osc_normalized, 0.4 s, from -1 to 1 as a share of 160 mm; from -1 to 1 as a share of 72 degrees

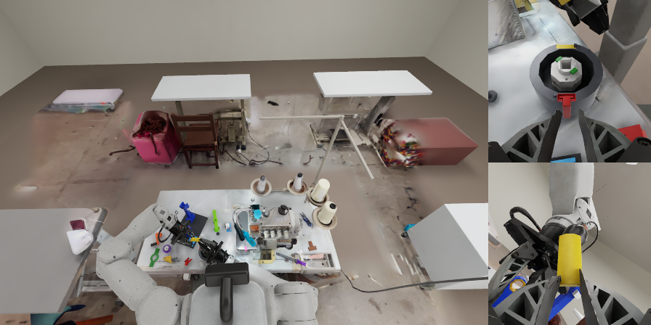R 322 173 173, 55 78 31, 37 -56 74, 21. L 348 222 92, -35 -61 -71, -88 48 2, 22. Camera -71 -56 1216, 66 -2 -75, -5 -100 -2

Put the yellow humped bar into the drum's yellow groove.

[0.000, 0.000, 0.000, 0.000, 0.000, 0.000, 0.77, -0.078, 0.057, 0.303, -0.008, 0.043, 0.233, 0.44]
